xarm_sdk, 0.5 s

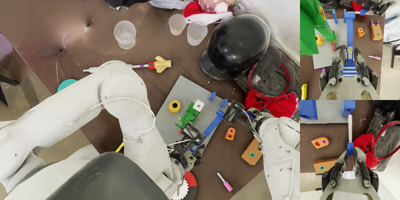R 552 -145 66, 20 30 -93, 94 21 27, 15. L 352 -69 111, 75 -6 -66, 5 -99 14, 22. Camera 203 -3 1264, 13 12 -98, 69 -72 0
right.set_servo_cartesian([551.7, -144.8, 66.1, 163.7, -14.1, 106.4])
right.set_gripper_position(109)
left.set_servo_cartesian([351.8, -69.4, 111.5, 167.7, -47.5, 12.3])
left.set_gripper_position(153)

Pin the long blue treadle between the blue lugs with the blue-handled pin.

right.set_servo_cartesian([551.7, -144.8, 66.2, 163.7, -14.2, 106.4])
right.set_gripper_position(0)
left.set_servo_cartesian([373.3, -63.2, 89.6, 175.3, -51.5, 13.5])
left.set_gripper_position(0)
